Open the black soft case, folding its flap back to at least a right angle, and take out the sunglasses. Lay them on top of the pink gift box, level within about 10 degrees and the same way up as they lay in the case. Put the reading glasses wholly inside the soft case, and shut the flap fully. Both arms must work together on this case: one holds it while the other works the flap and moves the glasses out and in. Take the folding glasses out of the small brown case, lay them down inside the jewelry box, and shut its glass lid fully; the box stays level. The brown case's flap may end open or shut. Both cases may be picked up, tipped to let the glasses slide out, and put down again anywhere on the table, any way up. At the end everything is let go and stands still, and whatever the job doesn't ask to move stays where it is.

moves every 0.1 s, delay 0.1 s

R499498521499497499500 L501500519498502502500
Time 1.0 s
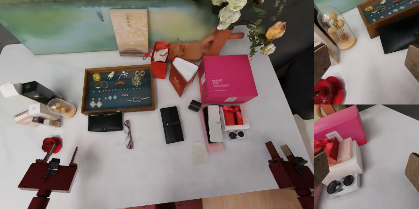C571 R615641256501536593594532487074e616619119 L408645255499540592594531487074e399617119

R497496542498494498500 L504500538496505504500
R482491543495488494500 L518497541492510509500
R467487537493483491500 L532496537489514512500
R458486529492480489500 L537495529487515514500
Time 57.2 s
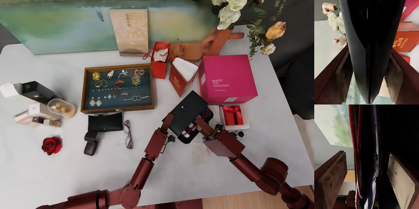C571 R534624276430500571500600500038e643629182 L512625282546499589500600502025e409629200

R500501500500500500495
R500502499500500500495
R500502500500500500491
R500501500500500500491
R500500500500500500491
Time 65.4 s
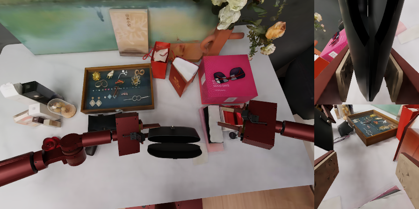C571 R555623278413539529531499595055e638626197 L501631270595525518500558419024e370597223

R483506479522480500505
R480507482524483501500
R478508484525486503500
R479509487523489504500
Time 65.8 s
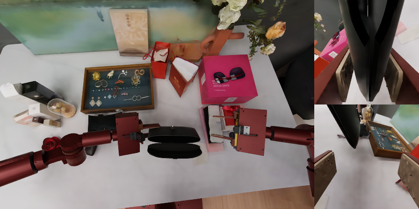C571 R547626270406530518506462592060e635628193 L501631270595525518500558419024e370597223

R480509491520492504500
R485506495514495503500
R491504497508497502500
R496501498504499501500
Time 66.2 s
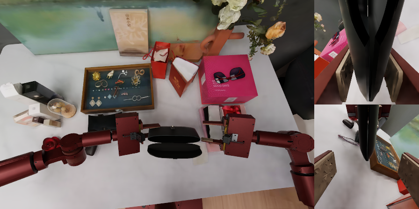C571 R540629268404522515500442581060e630631190 L501631270595525518500558419024e370597223

hold
hold
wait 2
R496501501
R491501502
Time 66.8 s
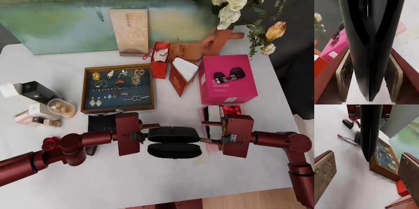C571 R540629268404521516500442581060e628632190 L501631270595525518500558419024e370597223

R482502503500499500488
R476503504500500500488
R476503504500500500493
R477504504500500500495
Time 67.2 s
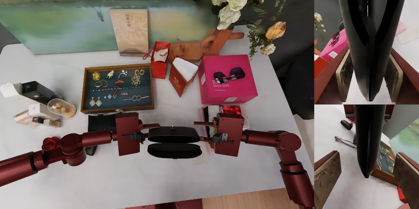C571 R532630269403521515500442581049e624632192 L501631270595525518500558419024e370597223

R484503503
R490502501
R495501500500500500468
R499500500500500500468
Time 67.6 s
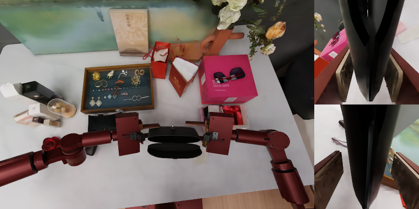C571 R526632270404521515500442581025e620633193 L501632270595525518500558419024e370597223

R500500500500500500490
R500500500500500500491
R500500500500500500491
R500500500500500500491
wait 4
L500500500500500501530
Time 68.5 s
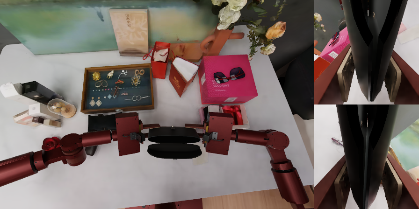C571 R526632270404521515500442581024e620633193 L501632270595525518500558419023e370597223

L500501500500500500530
L500500501500500500509
hold
hold
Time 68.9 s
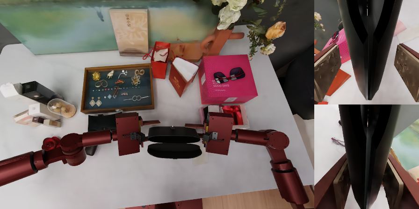C571 R526632270404521515500442581025e620633193 L501632270595525518500558419052e370597224

hold
L494498498
L487496497
L477496496499497500500
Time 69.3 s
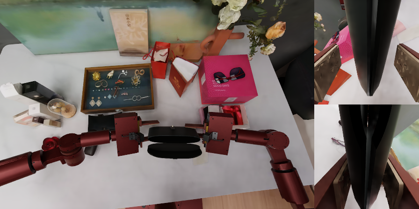C571 R526632270404521515500442581025e620633193 L499631270595525518500558418052e368596222

L470495494498495499500
L473500491495488498500
L478505490492482497500
L482509488489478497500
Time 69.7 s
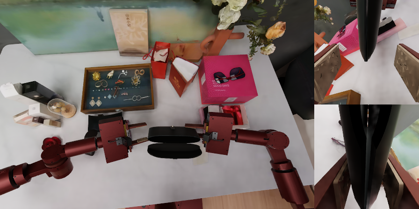C571 R526632270404521515500442581025e620633193 L488630266592524532516552416052e361602206

L485512488487474496500
R504502503500502500490 L487513487487474496500
R507505507500505500490 L486515486486473496500
R510508509499508500490 L487513486487473495500
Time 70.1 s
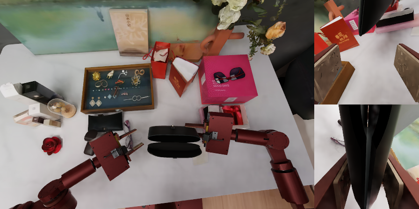C571 R526632271404521517502442581025e620633192 L482634263577527558547537420052e367617181

R512509511499510500490 L486513485487474495500
R512510511499510500490 L488512485487474495500
R513510511499510500490 L487512486487473496500
R510508508499508500490 L488510487487473496500
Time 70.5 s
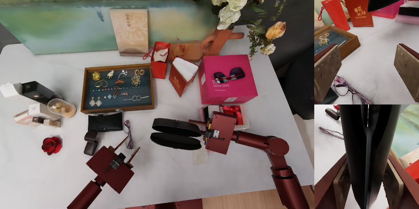C571 R531636276407521531514443581025e620634187 L475638258551536578578520440052e390628150

R507506506500506500490 L487511487488474495500
R504503503 L488511486488474495500
L487512486488474496500
L490516489490478496500
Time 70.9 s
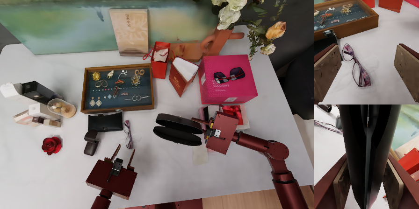C571 R533638278410521537520444580025e620635183 L469643252520548585596506474052e418625131

L492521492492483497500
L494525495495490499500e498504506
L498528498498496500500e479512513
L499520500
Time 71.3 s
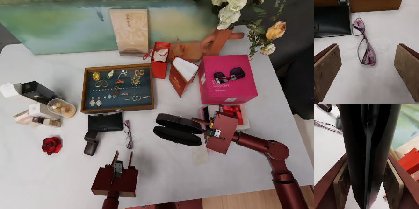C571 R534638278410521537520444580025e620635183 L465655249503558582600500497052e428622127

L500512501
L500506501e490505507
Le492504506
hold
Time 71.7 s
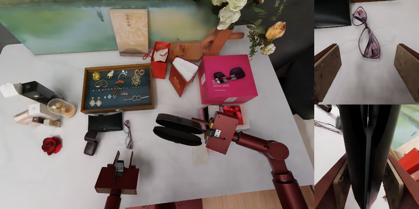C571 R534638278410521537520444580025e620635183 L465659249503558582600501496052e425624130

hold
hold
L502503505500497500500
L503507510500495500500
L503510514500493500500e506510522
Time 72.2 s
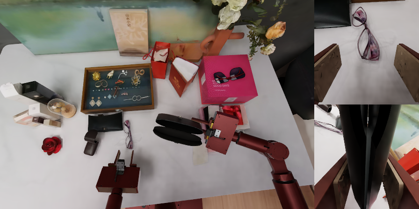C571 R534638278410521537520444580025e620635183 L466660251500557582600500499052e426626133

L503512516500491500500e505512528
L502511516501492500500
L501509514501494500500
L499509512500495501500e500508523
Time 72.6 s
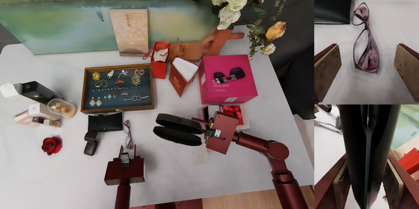C571 R534638278410521537520444580025e620635183 L467665256492557582599500510052e429629141

L498509511500494500500e495509525
L499507508500496500494
L500505504500499501494
L500504501500499500495
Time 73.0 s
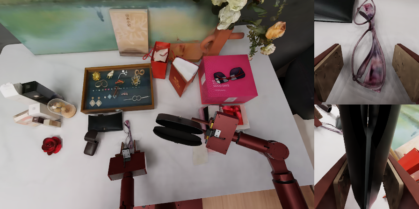C571 R534638278410521537520444580025e620635183 L466668260486557581598500517047e429631148

L500503501e488505512
L500503501e485505514
L500503501
L500502500500500500494
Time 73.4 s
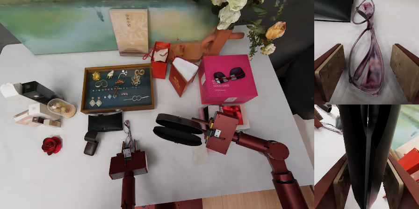C571 R534638278410521537520444580025e620635183 L467669261485557581598501518044e426632152

L500501500500500500494
L500501500500500500489
L500501499500500499489
L500501499500500499489
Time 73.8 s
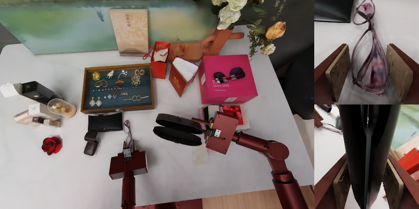C571 R534638278410521537520444580025e620635183 L467669261485556581598501518032e426632152

L500502500500500500489
L500502500500500500489
L500501499499500499494
L500501499499500499494
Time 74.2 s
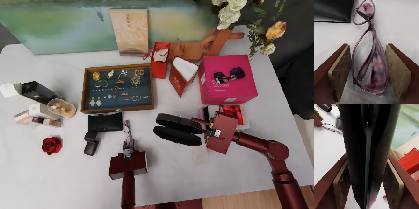C571 R534638278410521537520444580025e620635183 L467669261485556581598501517032e426632152

L500501500500499500494
L500501499500499500504
hold
hold
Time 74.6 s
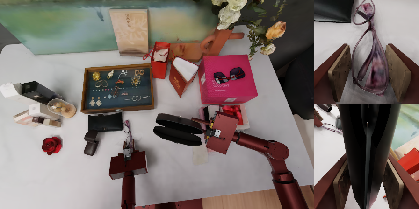C571 R534638278410521537520444580025e620635183 L467669261485556581598501518032e424632152

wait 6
L500495502500505500500
L500488504500509500500
L498478508498514499500
L496469511496519499500e469504512
L493460511491519498500e476505527
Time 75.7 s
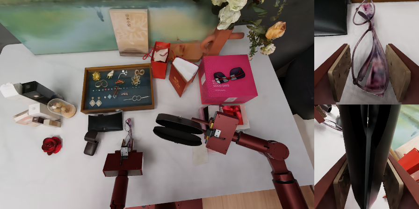C571 R534638278410521537520444580025e620635183 L466660263503560580600501496032e419633156

L490452512486519497500
L500446507484515495500
L510447500482513495500
L515445493481512495500
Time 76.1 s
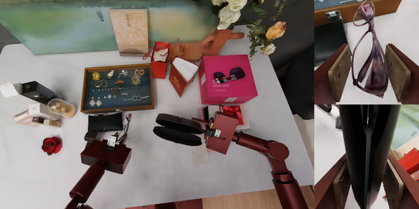C571 R534638278410521537520444580025e620635183 L465640265523577559596492473031e420633180

L516444489481511495500
L515444491482512495500
L513446492482513495500e530454577
L513447503482516494500e517449572
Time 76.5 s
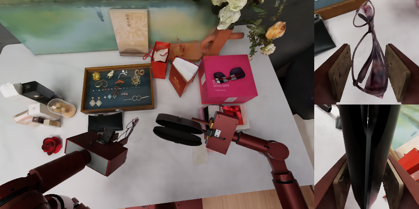C571 R534638278410521537520444580025e620635183 L470620261536587533590477463031e436622209

L509452513482519494500
L509456518483519494500
L510461519484519494500
L516472512487515495500e485464531
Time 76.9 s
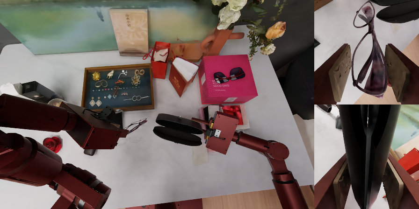C571 R534638278410521537520444580025e620635183 L475600267548588491573455448031e440600235

L522481505490511496500e485475520
L528494495493507497500
L534503489496504499500
L533508489498503499500e504503496
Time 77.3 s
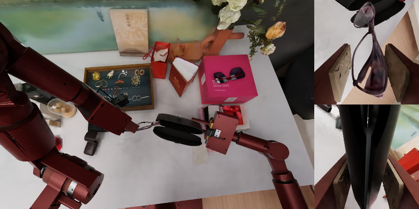C571 R534638278410521537520444580025e620635183 L487596265549584476564447445031e439592241

L529510491498502499500e497504498
L520513496
L516515500
L511512501
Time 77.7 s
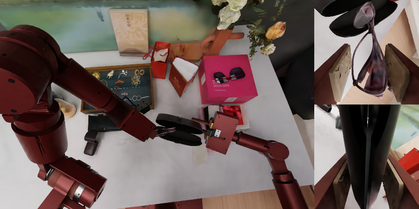C571 R534638278410521537520444580025e620635183 L496600263549583474563445445031e440593240

L508509501e485500504
L504505501e484499505
L499502501
hold
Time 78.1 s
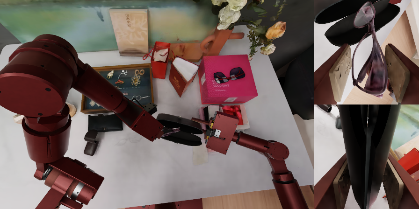C571 R534638278410521537520444580025e620635183 L499603264549583474563445445031e438594240

hold
L503501500500501500490
L506502501
L509504503
L510506504e487495506
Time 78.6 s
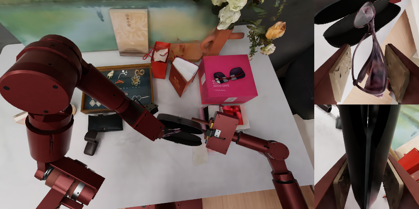C571 R534638278410521537520444580025e620635183 L501605264549583473562445444030e437593240

L511509504e483495507
L510510504
L513512505
L517515506
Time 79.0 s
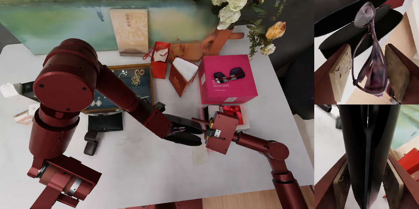C571 R534638278410521537520444580025e620635183 L505608266549583473562445444030e435592241

L518516506e496493504
L518516507e494491506
L517515508
L517515506
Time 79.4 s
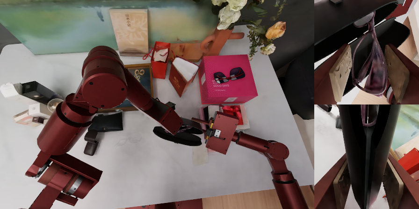C571 R534638278410521537520443580025e620635183 L514616269549583473562445444030e435589242

L513511504
L508507503e496492505
L505502501501500500514e491491507
L501499500501499500505
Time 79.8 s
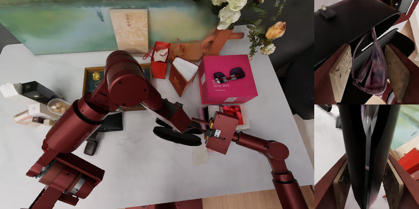C571 R534639278410522538520443580025e620635183 L519619270549583473562445444038e436587243

R499500498497500501490 L497499501500499500504
R499502497494500502490 L493499503500500500505
R499503495491500502490 L490499505e486492507
R499503494490500503490 L488499505e484491507
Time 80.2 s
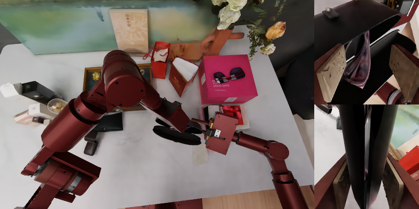C571 R533639277410522536521449583025e620635183 L517619270549583474562445444042e434587244

R498503494490500503490 L488498505
R498503494490500502490 L488498506
R499502495492500501490 L487497505
R500502496494500501490 L486497504501499498500
